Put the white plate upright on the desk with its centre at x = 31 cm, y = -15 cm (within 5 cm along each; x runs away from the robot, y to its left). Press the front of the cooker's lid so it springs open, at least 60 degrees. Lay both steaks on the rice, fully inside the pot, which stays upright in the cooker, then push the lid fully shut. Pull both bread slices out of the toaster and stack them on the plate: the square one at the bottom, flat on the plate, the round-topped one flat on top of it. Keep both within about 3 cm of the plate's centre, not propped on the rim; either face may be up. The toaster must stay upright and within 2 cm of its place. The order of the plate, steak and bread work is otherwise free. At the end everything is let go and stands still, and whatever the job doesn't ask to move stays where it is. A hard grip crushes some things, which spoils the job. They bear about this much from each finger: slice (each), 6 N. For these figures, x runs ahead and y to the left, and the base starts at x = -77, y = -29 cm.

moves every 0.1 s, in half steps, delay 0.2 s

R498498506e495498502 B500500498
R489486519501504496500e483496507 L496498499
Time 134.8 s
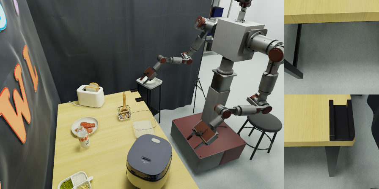C534 R501727636431567474467502594085e628689688 L585736442430566473466503594085e718691486 E500539

R479476537503506491500e463490510 L496498499
R469464553504508489500e447482518
R468454569505512485500e437476523
R467442584506516483500e429470526
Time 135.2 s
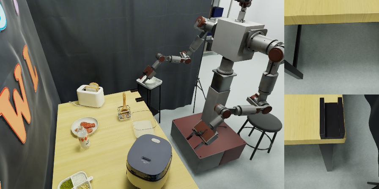C534 R499725641434572478469502595085e623687690 L585736442429565473466503594085e718691486 E500539

R470432591504520482500e424464531
R477422598505522480500e423458533
R485416598505524480500e423452533
R494412597504524482500e431452533
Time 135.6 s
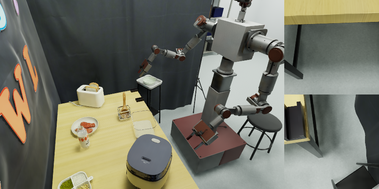C534 R493714659444582489482502598085e608680695 L585736442429565473466503594085e718691486 E500539

R502416592503524484500e440452532
R509422579501522485500e448456528
R511432565500518487500e458462524
R509446548499514491500e471470517
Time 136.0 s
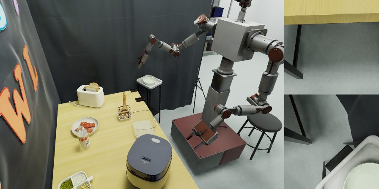C534 R493697678455589500500500600085e594671702 L585736442429565473466503594085e718691486 E500539

R505468527499508496500e483482511
R502486511e496494505
R499494502
hold
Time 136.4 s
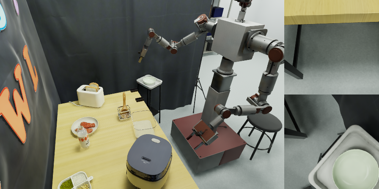C534 R495688687461592504509500600085e588665705 L585736442429565473466503594085e718691486 E500539

hold
hold
L492498512504500501500e494500500
L472494545513500500500e476500502
L446486589525500500500e452500504
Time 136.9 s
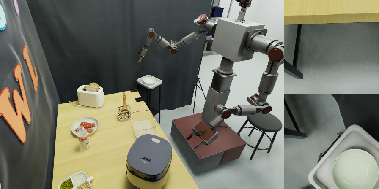C534 R495688687461592504509500600085e588665705 L585736443429565473466502594085e717691486 E500539

L424472634536502500500e430498505
L415456672542502495500e413494508
L416438704546506490500e396488513
L428420725544510488500e387480516
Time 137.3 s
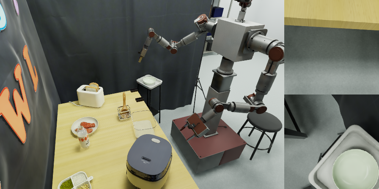C534 R495688687461592504509500600085e588665705 L573733465430571488466483593085e706691486 E500539

L450404737540512482500e380470516
L476396733533514478500e375460518
L504392720523516476500e376450523
L534394696511516474500e381442524
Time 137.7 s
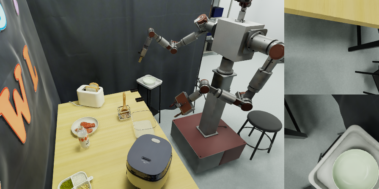C534 R495688687461592504510500600085e588665705 L561716513440578516468458585085e683686489 E500539

L554404663500516475500e389436527
L564416628491514478500e400434527
L567428593483510481500e412434527
L563440562481506487500e428440524
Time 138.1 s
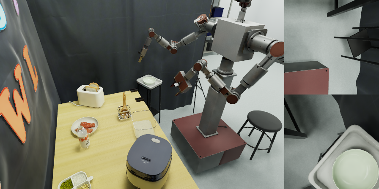C534 R495688687461592504510500600085e588665705 L569696552459587527468458585085e659674494 E500539

L552454539482504492500e447448520
L539468522483504494500e461460516
L522480510490502499500e477476511
L508492503e492492504
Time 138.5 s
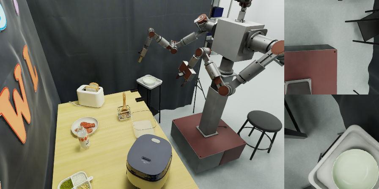C534 R495688687461592504510500600085e588665705 L582684565468593517468473591085e645663499 E500539

hold
hold
hold
hold
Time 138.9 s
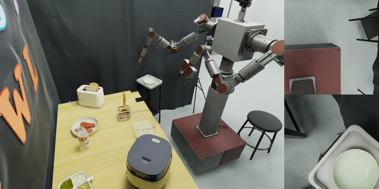C534 R495688687461592504510500600085e588665705 L584683566469594515469475592085e643661500 E500539

B505502502
B509503505
B514505507
B517506508
B519507508
B519507508
B519508508
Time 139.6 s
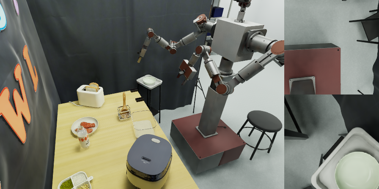C534 R492688684461592504509500600085e585665703 L582683564469594515468475591085e641661498 E500539

B519508509
B519508509
B519507509
B519507509
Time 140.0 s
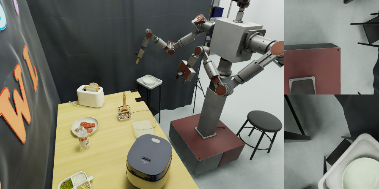C534 R487688678461592503507500600085e579665698 L579683559468594514466475591085e639661494 E500539

B519507509
B519507509
B519507508
B519507508
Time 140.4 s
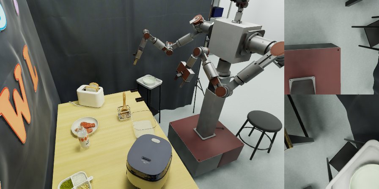C534 R481688671461592502506500600085e574665693 L575683554468594514465475590085e637661491 E500539

B519508509
B519508509
B519508509
B519507509
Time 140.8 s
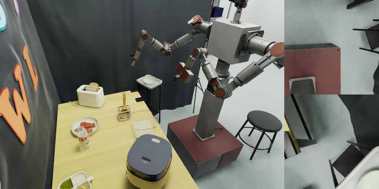C534 R476688665461592502504500600085e569665688 L572683549468594513464475590085e634661487 E500539

B519507509
B519507508
B519507509
B519507509
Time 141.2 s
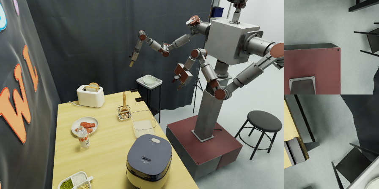C534 R471688659461592501503500600085e563665683 L569683544468594513462475589085e632661483 E500539

B519507509
B519507509
B519507508
B519508508
